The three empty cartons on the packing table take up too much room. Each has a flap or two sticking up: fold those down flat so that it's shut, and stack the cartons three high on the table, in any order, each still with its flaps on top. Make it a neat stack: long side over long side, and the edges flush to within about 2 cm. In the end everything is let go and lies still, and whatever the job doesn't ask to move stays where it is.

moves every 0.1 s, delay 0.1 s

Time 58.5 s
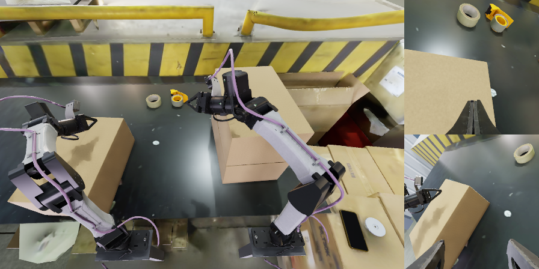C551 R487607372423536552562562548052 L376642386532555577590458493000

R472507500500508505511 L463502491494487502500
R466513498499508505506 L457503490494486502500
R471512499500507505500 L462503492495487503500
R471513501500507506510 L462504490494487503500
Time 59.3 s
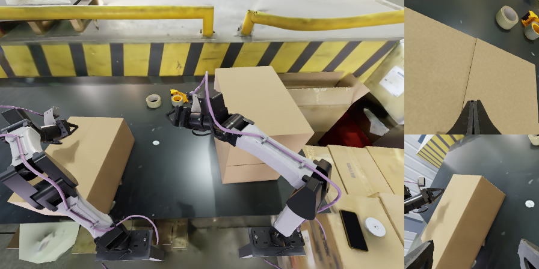C551 R469615363422535551558571541071 L354647379516563576589457517000

R469527505498506508511 L462504488494487503500
R466533503497505509506 L456505486493486503500
R470527504498505507500 L463504487494487503500
R472527505498504509508 L463506486494487502500
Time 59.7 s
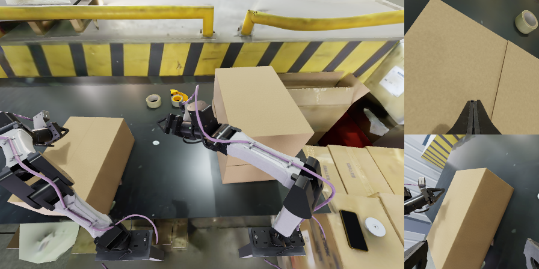C551 R461624360420533550554576536081 L344649376508566574586458528000

R474527506498504511508 L462506485494487502500
R471534504497503512505 L455506483494485502500
R475528504498503510500 L463505485495487503500
R477530503497502511500 L464507484494487502500
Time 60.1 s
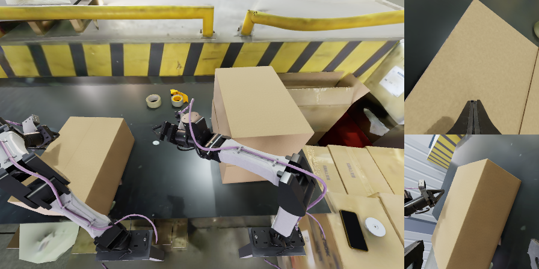C551 R455634358418530548549582531088 L333652371500570572582459540000

R479529502497502513500 L463507484494487503500
R478534501496501514500 L457509482493486503500
R480529501498501511500 L464508484494488503500
R483531500497499512500 L469507485494489502500
